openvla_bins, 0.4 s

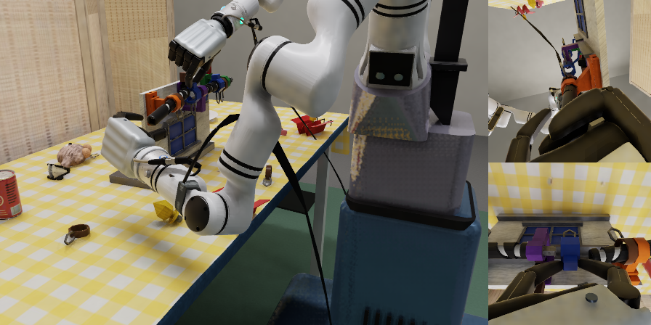R -117 -172 943, -26 86 43, -36 33 -87, 15, tips -7 80 131, -5 120 138, -14 89 85, -32 88 81, -51 93 79. L -176 -77 807, 35 -51 79, -93 -31 21, 41, tips 13 64 135, 15 127 142, 20 86 84, 37 87 77, 55 94 72. Camera 391, 0 -93 -35

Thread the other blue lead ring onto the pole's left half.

128 128 128 128 128 128 0 128 128 128 128 128 128 128 128 128 128 128 128 128 128 128 130 124 134 129 130 129 93 128 128 128 128 128 128 128 128 128 128 128 128 128 128 128
